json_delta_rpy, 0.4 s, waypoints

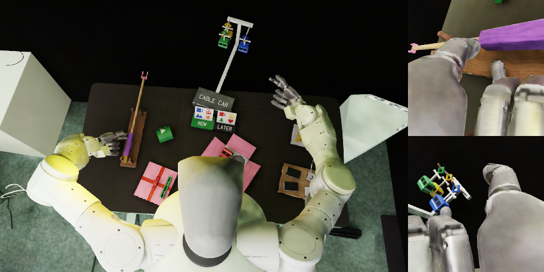R 659 -245 209, 57 74 37, -37 -17 91, 63, tips -39 -60 204, -36 -132 203, -15 -76 100, 4 -80 92, 22 -87 79. L 451 378 60, 43 -87 -23, -8 22 -97, 26, tips -33 87 194, -32 120 193, -12 79 98, 5 80 91, 25 86 80. Camera 5 4 1310, 34 2 -94, 4 -100 -1

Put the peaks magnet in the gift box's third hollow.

{"right": {"position": {"x": 0.0, "y": 0.1, "z": 0.0}, "grip": 0.69, "thumb": {"thumb_x": 0.1, "thumb_y": -0.2, "thumb_z": 0.0}, "index": {"index_x": 0.2, "index_y": 0.4, "index_z": 0.0}}, "left": {"position": {"x": 1.8, "y": 16.1, "z": 1.8}, "rotation": {"roll": -0.1, "pitch": 0.0, "yaw": 0.0}, "grip": 0.30, "thumb": {"thumb_x": 0.3, "thumb_y": 0.5, "thumb_z": -0.3}, "index": {"index_x": 0.1, "index_y": -0.4, "index_z": -0.1}}}
